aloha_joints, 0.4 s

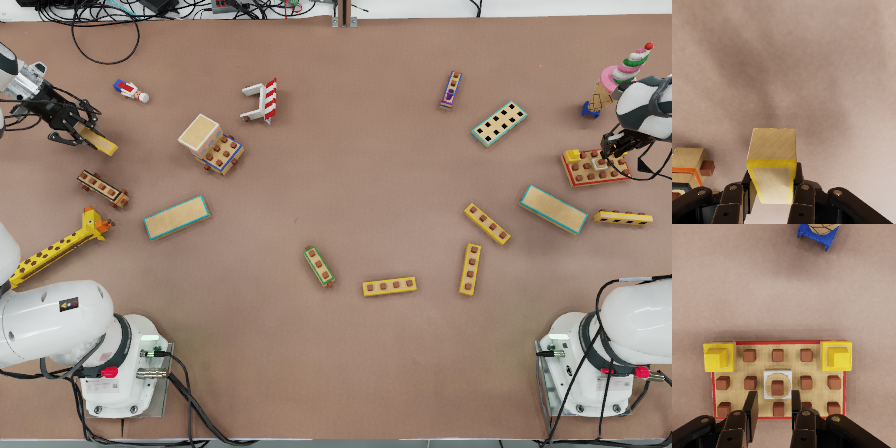R joints -7 8 -11 -143 7 152 -30, 458 -666 79, 2 1 -100, 14 -99 -1, 31. L joints 15 36 10 -100 -25 109 -23, 526 681 53, -22 -46 -86, 89 -46 1, 32. Camera -89 23 1038, 35 1 -94, 0 -100 -1
[0.260, 0.622, 0.181, -1.750, -0.441, 1.899, -0.407, 0.36, -0.115, 0.140, -0.186, -2.487, 0.117, 2.650, -0.525, 0.35]

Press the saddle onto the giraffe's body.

[0.257, 0.430, 0.195, -1.984, -0.415, 1.893, -0.363, 0.00, -0.115, 0.140, -0.186, -2.487, 0.117, 2.650, -0.525, 0.34]
